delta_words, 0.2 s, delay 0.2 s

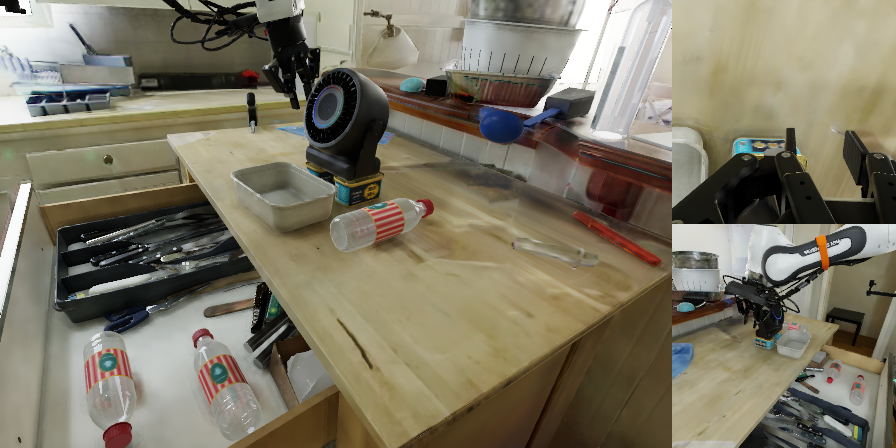R -67 154 845, 22 97 12, 68 -24 69, 39. Camera 312, 2 47 88, 100 -4 0

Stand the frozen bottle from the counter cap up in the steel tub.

R left 19 up 44 near 25 ccw 22 tipleft 8 open 38
